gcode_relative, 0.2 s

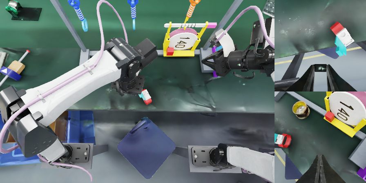R 336 -233 202, 38 54 -75, 66 -73 -20, 0. L 238 44 147, -3 -1 -100, -21 -98 2, 18. Camera 55 3 715, 30 2 -95, 2 -100 -2

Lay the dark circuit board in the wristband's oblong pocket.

T1 G91 G1 X-0.5 Y0.1 Z0.1 A-0.1 B0.0 C0.1 S0.0
T2 G91 G1 X-1.4 Y-36.7 Z-5.7 A0.0 B0.2 C-13.2 S14.1
